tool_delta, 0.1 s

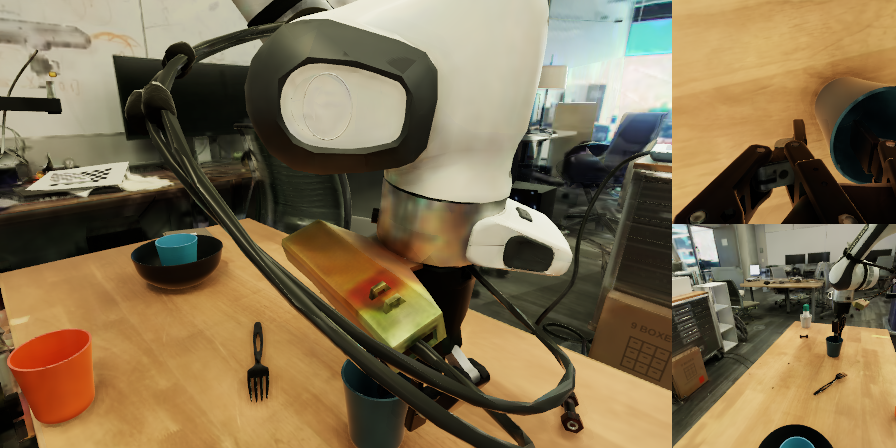R 64 271 297, -7 99 10, -52 -13 85, 35. Camera 351, 0 31 95, 100 -1 0

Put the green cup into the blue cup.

R500501498500500500499
